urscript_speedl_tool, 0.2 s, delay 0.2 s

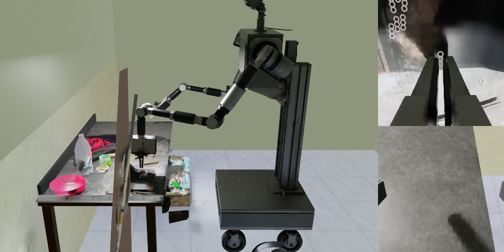R -260 808 2452, -74 67 1, 1 0 100, 82. L -246 838 1696, -4 100 2, -100 -4 -1, 3. Base. Camera 881, 0 34 94, 100 0 0

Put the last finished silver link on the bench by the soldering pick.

speedl(in_tool([0.000, 0.000, 0.000, 0.00, 0.00, 0.00]), a=5) # right
rq_move(0) # right
speedl(in_tool([-0.060, 0.014, 0.001, 0.00, 0.00, 0.00]), a=5) # left
rq_move(253) # left
set_base([0.000, 0.000, 0.00])
